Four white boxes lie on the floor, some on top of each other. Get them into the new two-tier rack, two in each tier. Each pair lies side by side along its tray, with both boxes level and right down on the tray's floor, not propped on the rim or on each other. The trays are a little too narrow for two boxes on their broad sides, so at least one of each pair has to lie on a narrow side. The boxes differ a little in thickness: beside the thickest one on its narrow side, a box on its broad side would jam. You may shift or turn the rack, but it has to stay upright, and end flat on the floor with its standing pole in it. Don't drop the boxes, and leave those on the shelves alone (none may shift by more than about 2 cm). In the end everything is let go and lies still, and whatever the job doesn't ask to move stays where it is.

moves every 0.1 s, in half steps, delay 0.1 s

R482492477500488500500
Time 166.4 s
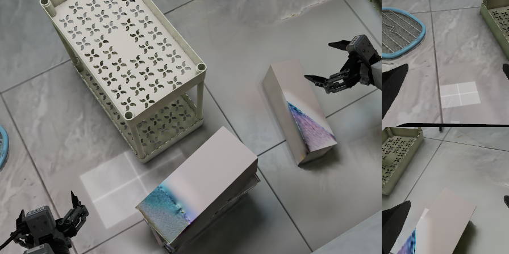C571 R570747374436558550561500579102e639676254 L425747295469557576593500538102e476691152

R461486453500476500500
R460486452502476501500
R461486453502472501500
R461484449502466501500
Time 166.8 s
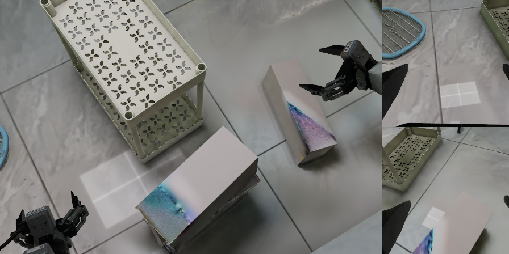C571 R562744365427557539547500588102e641673255 L425747295469557576593500538102e476691152

R462482451502464501500
R464486452502464501500
R466486457502464501500
R469484461502464501500
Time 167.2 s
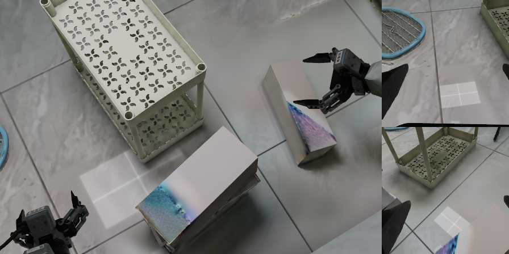C571 R555740355419555519522499598102e644669261 L425747295469557576593500538102e476691152

R468484462502464501500
R468484462503464503500
R470484463503464503500
R472486464502464501500
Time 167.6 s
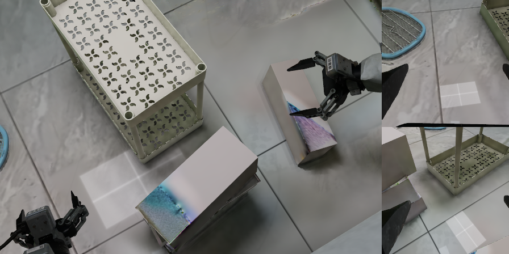C571 R548736346416554498496498600102e643667270 L425747295469557576593500538102e476691152

R470484463504464502500
R470484463504464502500
R470484463502464501500e491484557
R469482465503464503500e491480561
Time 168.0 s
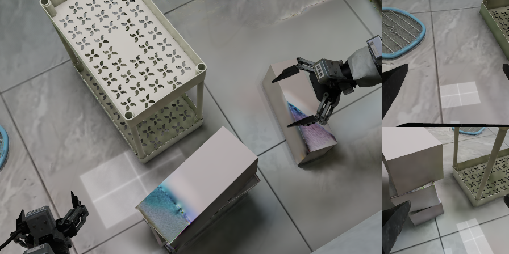C571 R542733338418553477470496595102e641667279 L425747295469557576593500538102e476691152

R476486466504466502500
R478490471502472501500
R480490481502478501500e489484541
R487494490499488502500e500472535
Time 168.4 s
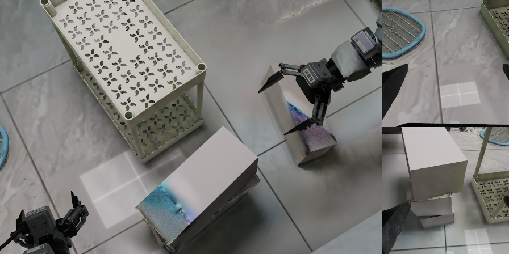C571 R537730332424552461451493587102e638665287 L425747295469557576593500538102e476691152

R496498489500490500500
R493500486501488498500
R490496487502488501500e495482526
R488494488501490503500e498476530
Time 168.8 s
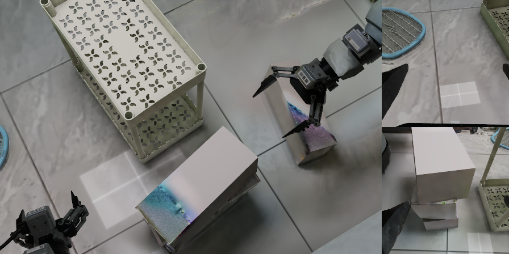C571 R536729330427551456445493583102e637662293 L425747295469557576593500538102e476691152

R497498488501488498500
R492496488500488500500
R492496494502492501500
R495498496e502482516
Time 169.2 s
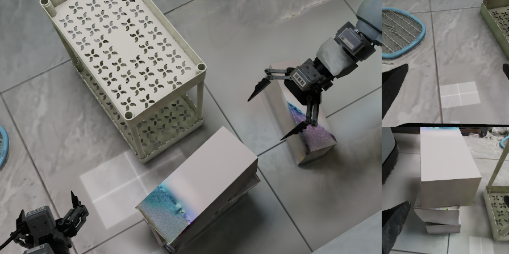C571 R535728328430552451439492579102e637660296 L425747295469557576593500538102e476691152

R499500497e504478515
hold
hold
hold
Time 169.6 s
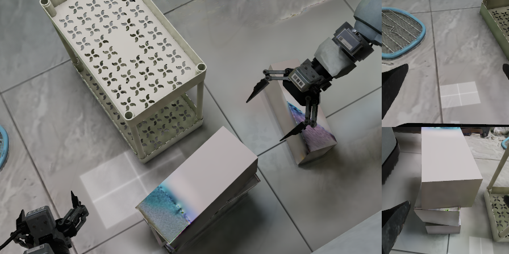C571 R534728327430552451438492578102e637658298 L425747295469557576593500538102e476691151

hold
hold
R505508524513506501500 L528500486506504487460
R508518547528512501500 L555500473509508473460
R509512530520508500500 L537502475505504483460
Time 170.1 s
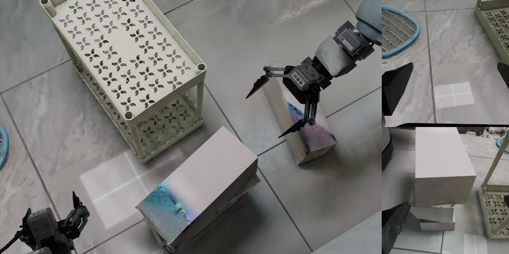C571 R535730333428556460442484580102e638657297 L431747293477557579593490535073e476689149

R506510527519506502500 L534498476508504482460
R507518544530510502500 L555496473512506472460e497468462
R509512530520508500500e515474496 L534504476505504483460e491474470
R507510525517508501500 L539504475505506483466
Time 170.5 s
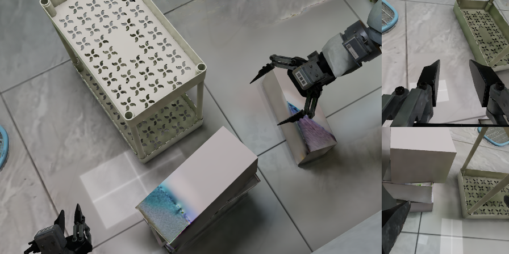C571 R536733340426561473447471580102e642652295 L439747288487556582592475531021e478684142

R509518541527510503500 L558498472510508472480
R509514525519506502500 L535506474503504482494
R508512517518506503500 L533504475505504483500
R508514527530508506500 L553498473511508474500
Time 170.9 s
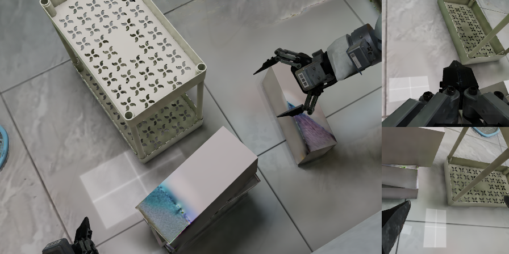C571 R537736347423562488453456577102e644648293 L449745285500551586588459525000e479680138

R510514513518504503500 L537508475505504483500
R509512499517502507500 L535508474503504482500
R509512508528502512500 L554498471510506472500
R511516494517500507500 L537506475506504481500
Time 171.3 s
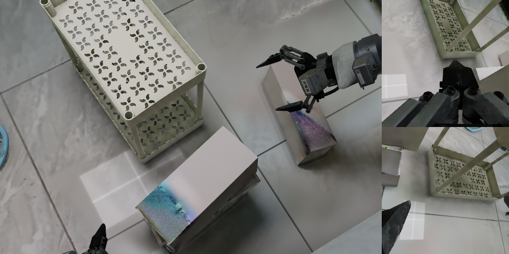C571 R539738351419559502458440568102e647646290 L459745280512544589580442517000e480677135

R510512487516500509500 L535510474505504483500
R510510491528500516500 L554498471509508473500
R511514485516498509500e506510476 L537508475503506482500
R513516480513498510500 L540508482505504483500
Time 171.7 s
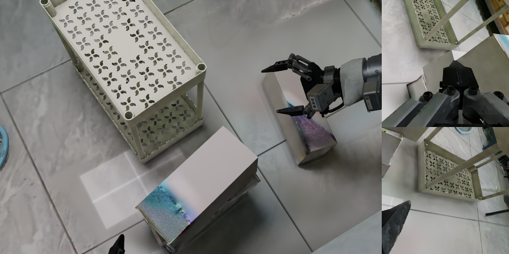C571 R541741348414551509463427557102e649648284 L468745275522537590571430511000e481674133

R512506483527496518500 L561500485511506474500
R518518462525494522500 L563510501505504483500
R520518459524492521500 L550516521499502493500
R520514463524492521500e494524482 L540502534
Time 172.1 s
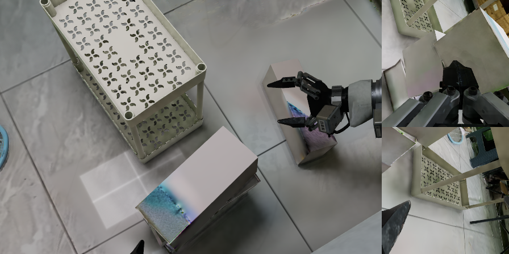C571 R543742342408536511471413541102e649653279 L478747275528531591564423507000e482675134

R519512460525492522500e493518497 L532500531
R520518452525488522500 L531500529
R518518453524490521500 L531498529
R517516461520492519500e483530504 L529498528
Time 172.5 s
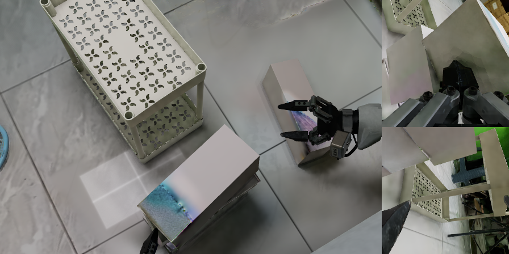C571 R546744332402518509484403521102e647659276 L484747281528532591564423507000e484678136

R513512469519492517500e484518517 L527496524e492510508
R512514472515492511500 L520498519e485506504
R506510485508498506500 L513496510
R505508489507498505500 L511496509
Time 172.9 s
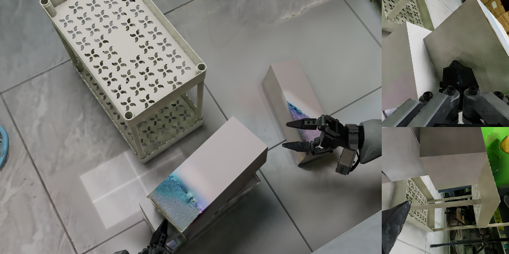C571 R548745327400508506493401510102e644664277 L488747284528531591564423507000e484680138

R506504487508496506500e492508514 L511498511
R506506487508498506500e491506516 L511498511
R506506485508496506500 L511498509e488504503
R506506485508496506500 L511500509e484502502
